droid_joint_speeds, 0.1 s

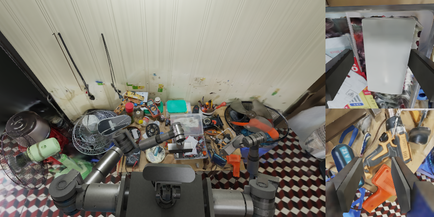R joints 129 -58 -89 -119 44 135 -20, 376 -418 206, 29 1 -96, 62 -76 18, 26. L joints 19 114 150 62 -51 -105 -78, 343 -111 142, 10 -10 -99, -8 99 -11, 53. Camera -84 26 1330, 55 0 -83, 4 -100 3

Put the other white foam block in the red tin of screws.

[0.00, 0.00, 0.00, 0.00, 0.00, 0.00, 0.00, 0.67, 0.00, 0.00, 0.00, 0.00, 0.01, 0.01, 0.00, 0.37]
